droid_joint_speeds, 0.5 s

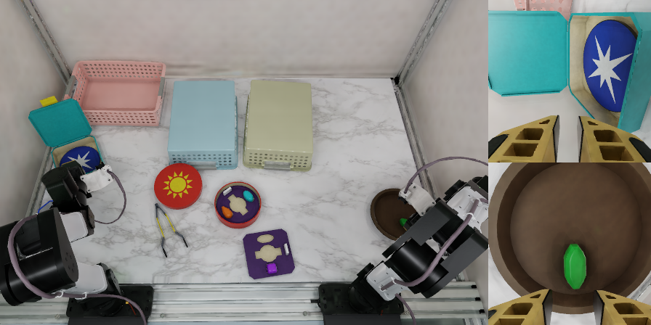R joints -51 81 47 -50 -15 -92, 182 -469 66, 26 7 -96, 63 -77 11, 31. L joints 24 80 15 40 -1 90, 330 442 94, 84 35 -42, -39 -16 -91, 13. Camera -170 -2 969, 51 -2 -86, -1 -100 1

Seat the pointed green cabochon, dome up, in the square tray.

[0.01, 0.00, 0.01, 0.00, 0.01, 0.01, 0.68, 0.00, 0.00, 0.00, 0.00, 0.00, 0.00, 0.86]
